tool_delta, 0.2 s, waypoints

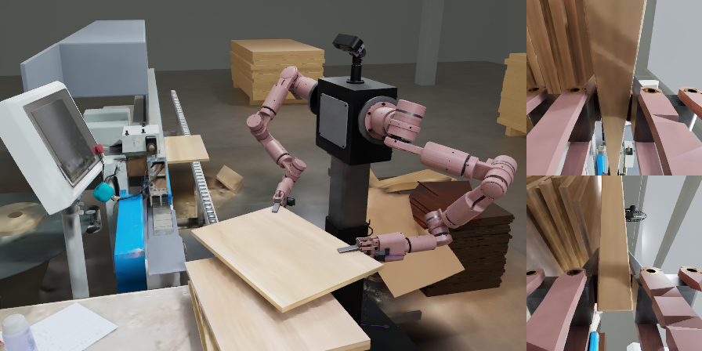R 42 731 1614, -19 1 -98, -2 -100 -1, 15. L 237 730 1320, -98 2 -22, -2 -100 -1, 15. Camera 923, 0 34 94, 100 0 0

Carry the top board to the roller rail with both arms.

R499505500499499498485 L500505500498499501485
